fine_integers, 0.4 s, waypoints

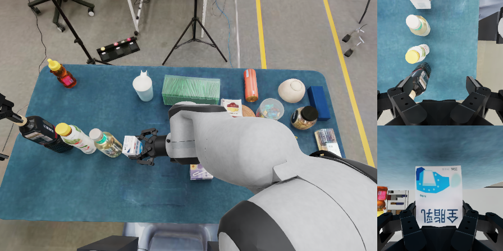R 425 153 94, -1 93 -37, -100 -1 1, 59. L 358 377 365, -1 0 -100, -100 1 1, 85. Camera 230 -57 839, 37 1 -93, 6 -100 1
42486,15345,9440,-14922,14832,10163,5890,35846,37653,36523,22112,-22283,-108,8465

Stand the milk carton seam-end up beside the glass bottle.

43627,15840,9868,-14509,14627,10141,1879,35839,37645,36564,22111,-22258,-86,8460
